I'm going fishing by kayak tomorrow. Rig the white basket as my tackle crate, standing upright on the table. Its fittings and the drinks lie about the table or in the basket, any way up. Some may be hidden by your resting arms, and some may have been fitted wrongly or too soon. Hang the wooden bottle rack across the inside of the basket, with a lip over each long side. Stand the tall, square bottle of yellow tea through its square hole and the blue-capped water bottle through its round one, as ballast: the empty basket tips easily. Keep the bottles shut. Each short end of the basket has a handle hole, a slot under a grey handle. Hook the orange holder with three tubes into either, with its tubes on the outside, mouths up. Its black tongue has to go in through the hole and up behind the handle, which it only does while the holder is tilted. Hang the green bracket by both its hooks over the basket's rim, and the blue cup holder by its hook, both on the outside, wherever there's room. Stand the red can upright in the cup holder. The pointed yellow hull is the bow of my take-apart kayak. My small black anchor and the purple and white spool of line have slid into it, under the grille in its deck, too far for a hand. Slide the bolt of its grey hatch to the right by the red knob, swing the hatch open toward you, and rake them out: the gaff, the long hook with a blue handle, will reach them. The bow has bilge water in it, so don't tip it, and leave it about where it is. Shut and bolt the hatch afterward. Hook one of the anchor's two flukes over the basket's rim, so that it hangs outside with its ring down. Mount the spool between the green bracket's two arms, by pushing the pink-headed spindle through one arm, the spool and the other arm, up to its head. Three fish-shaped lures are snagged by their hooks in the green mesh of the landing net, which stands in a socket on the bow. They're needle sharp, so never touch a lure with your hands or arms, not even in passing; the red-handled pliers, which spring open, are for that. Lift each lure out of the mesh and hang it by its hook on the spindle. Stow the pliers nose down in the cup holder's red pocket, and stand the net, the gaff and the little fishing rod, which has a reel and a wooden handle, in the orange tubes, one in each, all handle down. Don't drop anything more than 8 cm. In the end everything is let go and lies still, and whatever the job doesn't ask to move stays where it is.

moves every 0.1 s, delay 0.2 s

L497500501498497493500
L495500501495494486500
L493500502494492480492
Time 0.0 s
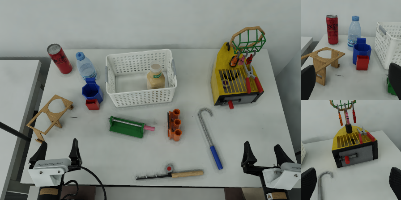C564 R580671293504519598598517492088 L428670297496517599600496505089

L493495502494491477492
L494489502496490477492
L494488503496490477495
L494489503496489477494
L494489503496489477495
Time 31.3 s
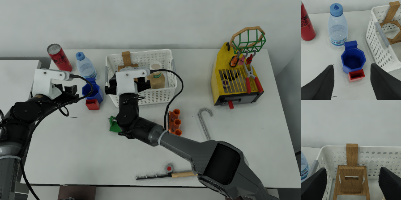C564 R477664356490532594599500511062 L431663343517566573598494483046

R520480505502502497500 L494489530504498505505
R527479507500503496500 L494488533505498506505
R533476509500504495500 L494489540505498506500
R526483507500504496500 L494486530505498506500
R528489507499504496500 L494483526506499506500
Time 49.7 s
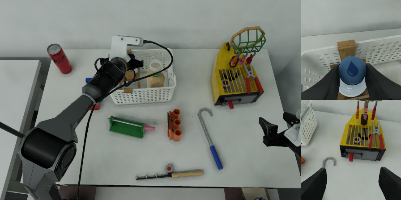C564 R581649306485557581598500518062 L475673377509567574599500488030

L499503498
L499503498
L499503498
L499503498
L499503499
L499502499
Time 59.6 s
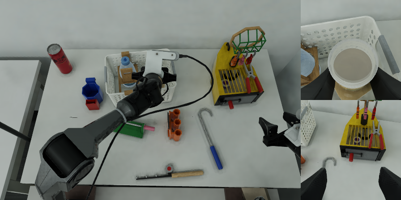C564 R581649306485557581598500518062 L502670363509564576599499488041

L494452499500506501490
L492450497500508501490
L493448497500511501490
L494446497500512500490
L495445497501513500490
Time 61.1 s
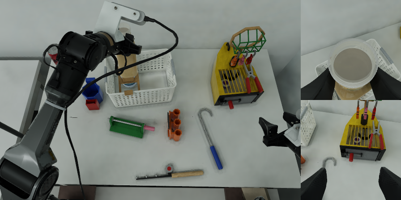C564 R581649306485557581598500518062 L479626357524567570593504464041

L505500506503504493490
L509502508503504493490
L512505509503503493490
L513507509503503493490
L513509509503503493490
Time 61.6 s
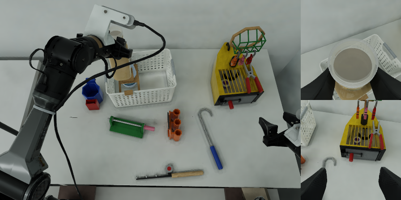C564 R581649306485557581598500518062 L475626356526567570592504462041

L513508509503503493490
L513505510503503493490
L514502510503503493490
L514500510503503492490
L514499510503502492490
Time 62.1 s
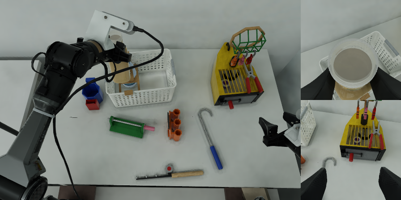C564 R581649306485557581598500518062 L474630355526567570592505461041

L515499510502502492490
L515499510502502492490
L513500509502502494490
L510501508502502495490
L506501506
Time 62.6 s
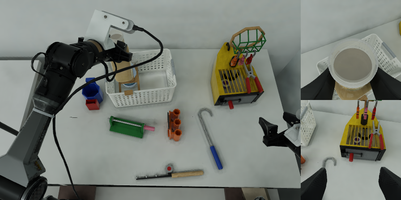C564 R581649306485557581598500518062 L476629356530565570592501460041

L503501503
hold
hold
hold
hold
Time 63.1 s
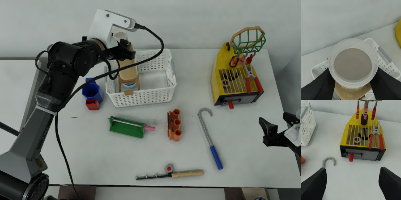C564 R581649306485557581598500518062 L477630358532563570591499459041

L499503497500500501490
L498506494500500502490
L497509493500500503490
L496507492501500503490
L498505494
L500506495
L501509497
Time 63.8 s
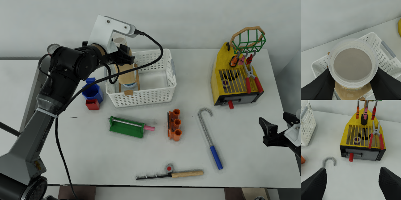C564 R581649306485557581598500518062 L476635356530565569591501460041

L501512498
L501514498
L501515498
L501515498
L502515498
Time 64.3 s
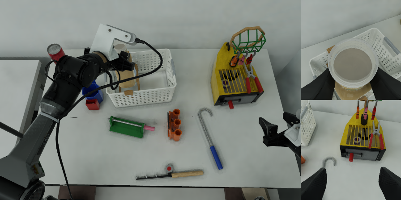C564 R581649306485557581598500518062 L476642356530565570592501460041

L502515498
L503515498
L503515498
L503515498
L503514498
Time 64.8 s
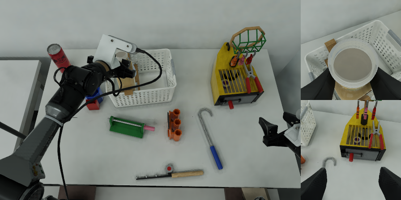C564 R581649306485557581598500518062 L475651356529565570592502460041

L503514498
L503514498
L504514498
L504515499
L503519499
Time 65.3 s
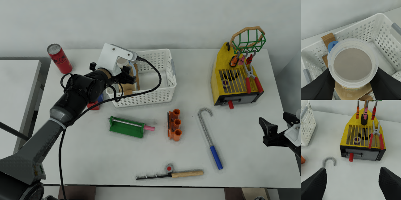C564 R581649306485557581598500518062 L475658356530564571592502460041

L503521499
L503521500
L503521500
L504519500
L504514500
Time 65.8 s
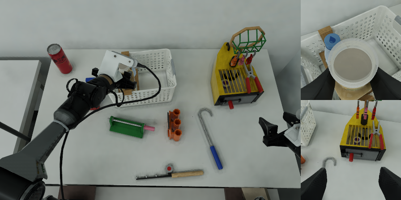C564 R581649306485557581598500518062 L475665356530564571592502460041

L504511499
L504510499
L504510499
L503509499
L503510499
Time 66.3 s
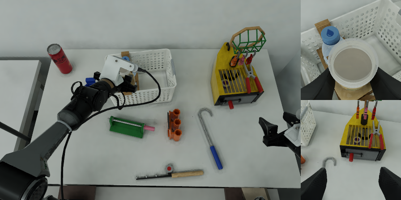C564 R581649306485557581598500518062 L475670356530564571592502460041

L504510499
L503509499
L503506499
L503503498
L503502499
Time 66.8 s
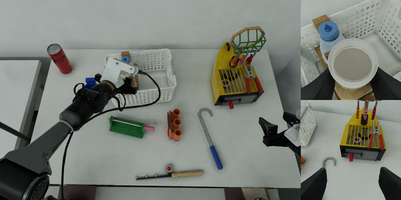C564 R581649306485557581598500518062 L475673356530564571592502460041

L503502499
L503502499
L503502498
L502501499
hold
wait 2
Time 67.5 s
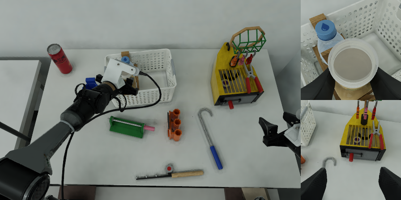C564 R581649306485557581598500518062 L476673355530564571591502459041

R495514498495499498500 L500500500500500500516
R491528496491499497500 L500500500500500500516
R490539494490499494496 L497496492499500501511
R493543493491501491500 L492500479495501502500
R496538493493501489500 L491503475493500502500
R498530498500501487495 L484504468492499502500
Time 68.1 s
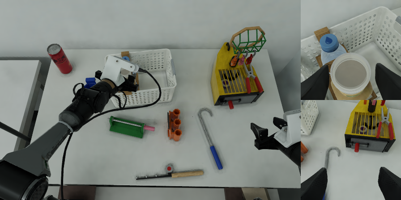C564 R576661304483567572597500522059 L476666356532558575591503459056

R499524502507500485495 L478506464492498502500
R502515505510500486500 L479510468492498502500
R499506511513499489495 L474513469492497502500
R496499516516498491495 L469515469491496502500
R492495520519496492500 L465516466491496502500
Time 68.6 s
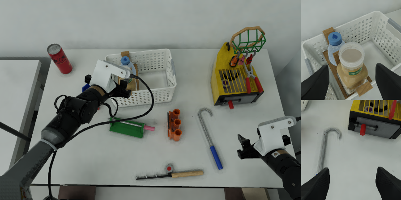C564 R572675302491570571596489524053 L471658346532556577592503460056

R495491518516497494500 L474519474491497502500
R487490519515493496500 L475520474491497501500
R479491520514490497500 L472520472490497501500
R471493521514487498500 L468519467490496501500
R478491517513490498500 L478522475490498500500
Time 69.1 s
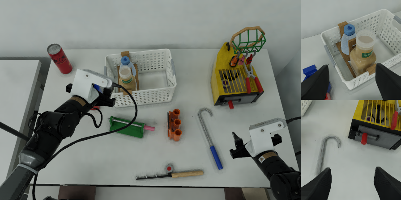C564 R567677306488561578595483528051 L458653337528554579594504465056

R484488514512493498500 L479523475490498499500
R488488512511494498500 L476522473489498499500
R487488511510493498500 L472521468489497499500
R489487510510494497500 L483523476489499498500
R491487509510494497495 L484523476489500497500
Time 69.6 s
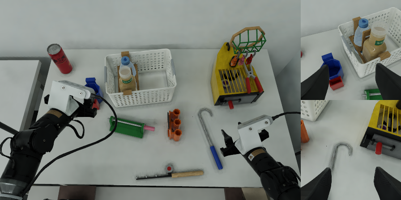C564 R561680309482559579593484534051 L445649327522552582595505471056

R492486508509495497495 L481522474488499496500
R492486508509495498500 L483522476488500495500
R485489508509493498500 L486521476489501494500
R478491509509490499500 L486520475489501492500
R468497508507487501500 L490520478490502491500
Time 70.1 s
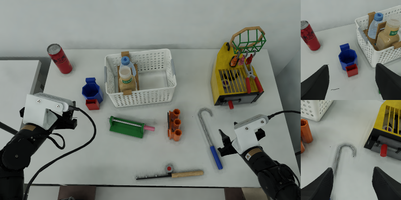C564 R559681310479559578592484536047 L433646318515552584597509477056

R460501507506484502500 L497519483490504490500
R458503506505484504500 L502518489491505488500
R457505502504483504500 L508517494492506487500
R454506498502481505500 L513515499494506486500
R455506495502481505500 L515513502495507486500
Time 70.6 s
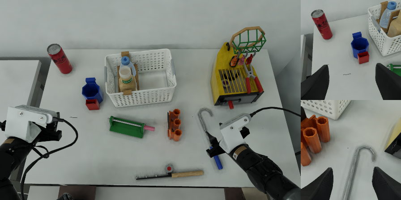C564 R549687311469562572587488547047 L425647311509555583598512482056

R465499497504485504500 L515514503495506486500
R469496496504486504500 L516515503494506485500
R471496495504487504500 L516515503494506485500
R471495495503487505500 L514514502494505487500
R472493496504488505500 L511512501495504490500
